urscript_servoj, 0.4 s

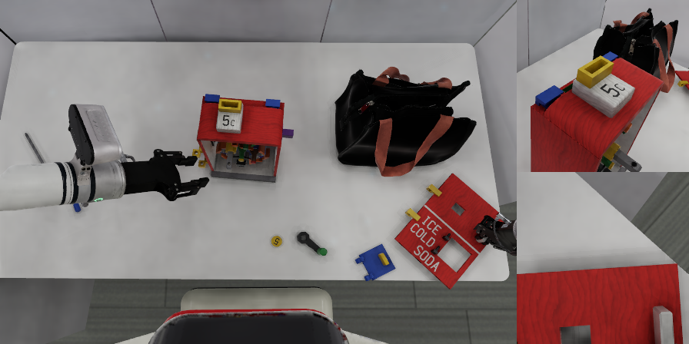R joints 19 53 -150 -71 102 44 39, 214 -488 47, 1 2 -100, -70 -71 -2, 10. L joints -13 -77 105 106 -96 -59 33, 315 102 232, 24 -72 -64, -86 -47 21, 42. Camera 147 -11 866, 25 0 -97, -1 -100 0
servoj([0.3261, 0.9195, -2.6222, -1.2334, 1.7840, 0.7656, 0.6827]) # right
rq_move(213) # right
servoj([-0.2242, -1.3453, 1.8284, 1.8506, -1.6736, -1.0282, 0.5705]) # left
rq_move(76) # left

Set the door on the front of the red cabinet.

servoj([0.2981, 0.8685, -2.6687, -1.3480, 1.7486, 0.6910, 1.0435]) # right
rq_move(255) # right
rq_move(73) # left
